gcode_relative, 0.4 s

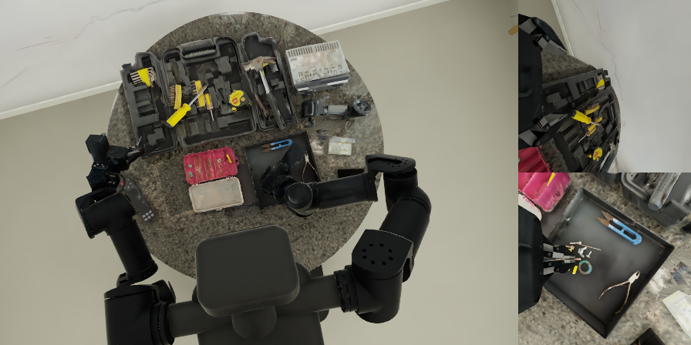R 240 -100 28, 0 0 -100, -76 -65 0, 2. L 460 324 144, 77 -24 -59, -28 -96 2, 107. Camera 194 -41 1270, 7 -2 -100, -18 -98 0

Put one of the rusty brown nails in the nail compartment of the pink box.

T1 G91 G1 X7.3 Y34.1 Z45.1 A-0.1 B0.4 C12.7 S0.0
